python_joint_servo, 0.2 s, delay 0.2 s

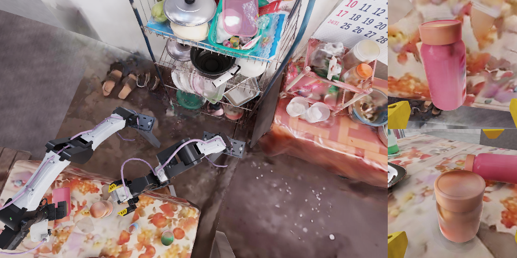R joints 134 128 55 62 0 0, -380 160 -129, -69 70 -20, 71 70 -1, 94. L joints 166 141 143 -84 13 -40, -478 388 -65, -9 25 -96, -41 88 26, 93. Camera -212 -145 868, 23 7 -97, 27 -96 0
right.servo_j([2.337, 2.238, 0.954, 1.086, -0.008, 0.009])
right.gripper.move(0.094)
left.servo_j([2.895, 2.462, 2.502, -1.463, 0.222, -0.692])
left.gripper.move(0.093)

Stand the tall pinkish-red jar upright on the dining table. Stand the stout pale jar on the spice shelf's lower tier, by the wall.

right.servo_j([2.330, 2.447, 1.222, 0.977, -0.026, 0.016])
left.servo_j([2.917, 2.604, 2.479, -1.369, 0.287, -0.668])
left.gripper.move(0.094)
